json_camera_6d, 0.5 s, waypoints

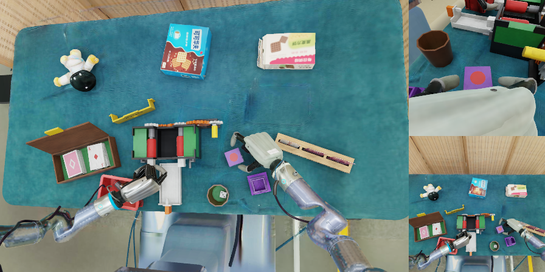R 104 61 836, -66 34 67, -33 -93 16, 61, tips -8 91 125, -19 147 141, -25 92 89, -46 87 89, -60 89 72. L -172 98 890, 16 -44 88, 98 -1 -18, 18, tips 23 95 109, 48 124 131, 43 85 81, 56 87 66, 71 88 55. Camera 906, -19 -10 -98
{"right": {"position": [0.104, 0.061, 0.836], "rotation": [-0.676, 0.114, -0.728, -0.327, -0.932, 0.158], "gripper": 0.061, "thumb": [-0.008, 0.091, 0.125], "index": [-0.019, 0.147, 0.141], "middle": [-0.025, 0.092, 0.089], "ring": [-0.046, 0.087, 0.089], "little": [-0.060, 0.089, 0.072]}, "left": {"position": [-0.172, 0.098, 0.890], "rotation": [-0.089, -0.899, -0.429, 0.983, -0.011, -0.181], "gripper": 0.018, "thumb": [0.023, 0.095, 0.109], "index": [0.048, 0.124, 0.131], "middle": [0.043, 0.085, 0.081], "ring": [0.056, 0.087, 0.066], "little": [0.071, 0.088, 0.055]}}

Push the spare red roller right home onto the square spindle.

{"right": {"position": [0.104, 0.061, 0.836], "rotation": [-0.677, 0.113, -0.727, -0.326, -0.932, 0.158], "gripper": 0.068, "thumb": [-0.008, 0.091, 0.125], "index": [-0.019, 0.147, 0.141], "middle": [-0.025, 0.092, 0.089], "ring": [-0.046, 0.087, 0.089], "little": [-0.060, 0.089, 0.072]}, "left": {"position": [-0.172, 0.092, 0.891], "rotation": [-0.087, -0.899, -0.430, 0.984, -0.009, -0.180], "gripper": 0.003, "thumb": [0.023, 0.095, 0.109], "index": [0.048, 0.124, 0.131], "middle": [0.043, 0.085, 0.081], "ring": [0.056, 0.087, 0.066], "little": [0.071, 0.088, 0.055]}}
